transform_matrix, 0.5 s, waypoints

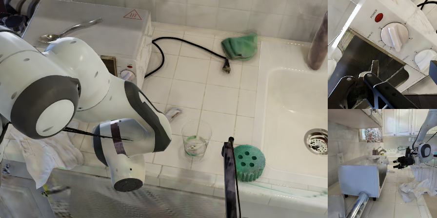R 553 -83 120, 90 40 -17, 10 -58 -81, 70. Camera -229 -458 1151, 58 18 -79, 30 -95 0
matrix: 0.420 0.105 0.902 0.553 -0.708 -0.583 0.398 -0.083 0.567 -0.806 -0.170 0.120; gripper: 0.070

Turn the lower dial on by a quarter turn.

matrix: 0.405 0.080 0.911 0.543 -0.701 -0.612 0.366 -0.085 0.587 -0.787 -0.192 0.122
